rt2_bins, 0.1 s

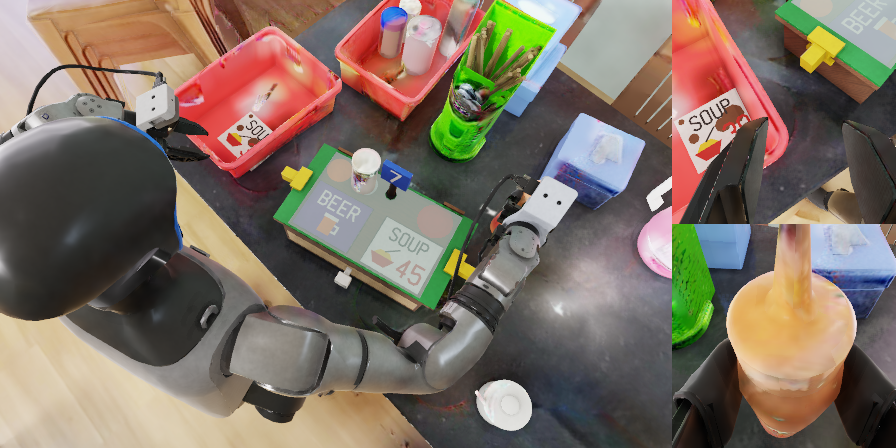R 392 -367 157, 89 -10 -44, -12 -99 -2, 39. L 228 155 200, 44 -65 -62, -82 -57 2, 40. Camera -4 -202 809, 31 15 -94, 43 -90 -1

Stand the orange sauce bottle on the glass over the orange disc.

0 131 143 139 128 126 139 176 128 128 128 128 128 128 131
